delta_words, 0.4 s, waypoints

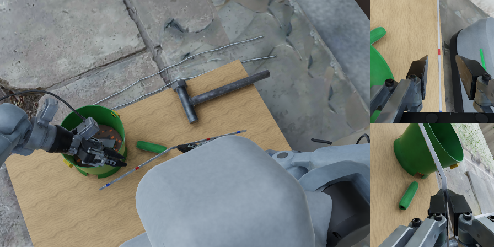R -12 1157 386, -85 39 35, -10 -78 61, 5. L -164 1137 345, 82 57 -12, 32 -61 -72, 33. Camera 1481, 0 93 37, 100 0 0

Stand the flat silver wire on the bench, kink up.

R near 1 tipaway 0 close 5 L right 18 down 9 away 1 ccw 1 tipright 1 close 7
